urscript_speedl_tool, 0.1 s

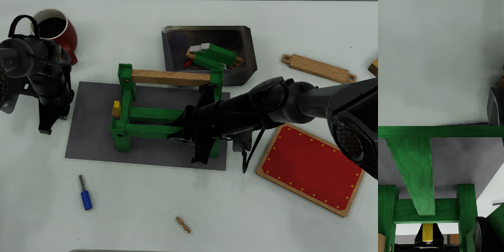R -23 868 367, -68 72 8, -10 1 -100, 14. L -256 943 442, -6 100 1, 19 0 98, 6. Camera 955, 0 92 40, 100 0 0

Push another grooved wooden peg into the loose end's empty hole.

speedl(in_tool([0.000, 0.000, 0.000, 0.00, 0.00, 0.00]), a=5) # right
rq_move(255) # right
speedl(in_tool([-0.010, -0.062, -0.088, -0.16, -0.14, 0.51]), a=5) # left
rq_move(255) # left
